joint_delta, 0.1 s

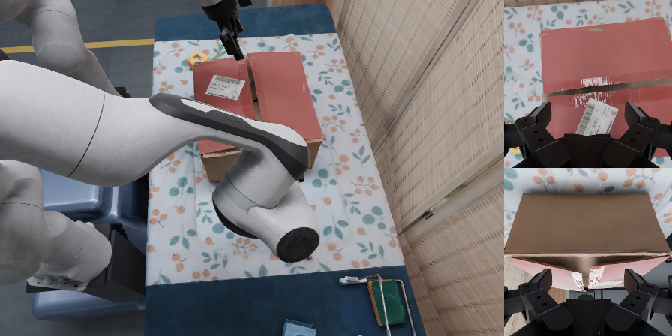R joints 12 6 -17 -127 56 109 5, 506 -125 243, -5 77 -64, -100 -6 0, 85. L joints 16 -30 -26 -145 -13 136 -43, 463 166 341, 33 1 -95, -4 -100 -2, 85. Camera 440 -503 971, 4 45 -89, 100 -8 0

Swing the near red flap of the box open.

R496533502515537477469500 L519516475510504515445500
